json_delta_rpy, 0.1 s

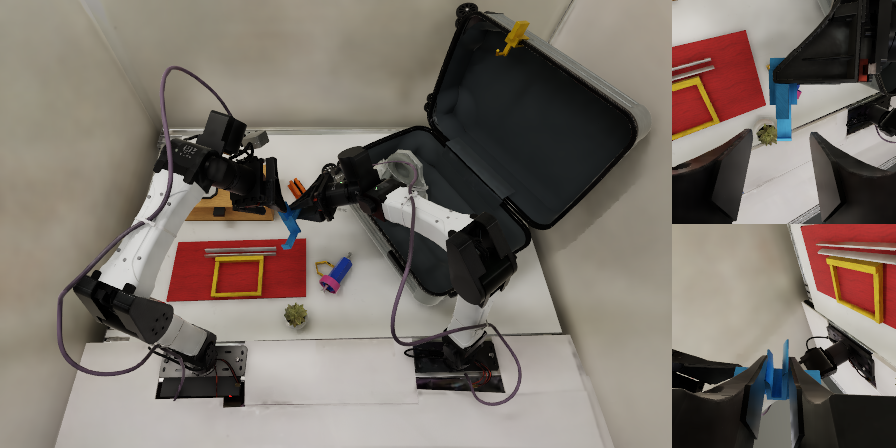R 303 84 216, 15 88 -45, -36 -37 -85, 18. L 268 126 283, 33 -46 -83, -15 -89 43, 51. Camera -180 5 950, 52 -2 -86, -2 -100 2

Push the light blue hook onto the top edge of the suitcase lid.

{"right": {"position": {"x": 0.4, "y": -0.1, "z": -0.2}, "grip": 0.01}, "left": {"position": {"x": 1.3, "y": -1.1, "z": -3.0}, "grip": 0.60}}
